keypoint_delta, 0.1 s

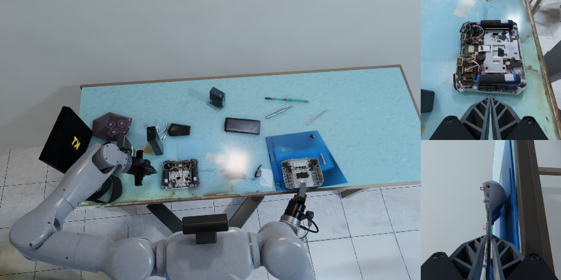R 379 1188 285, 43 5 90, 0 100 -5, 5. L -236 1163 331, 56 83 3, 6 0 -100, 0. Camera 1219, 0 93 38, 100 1 0

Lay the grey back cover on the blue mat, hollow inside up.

R499498500500490501500516498 L500500500500500500500500500
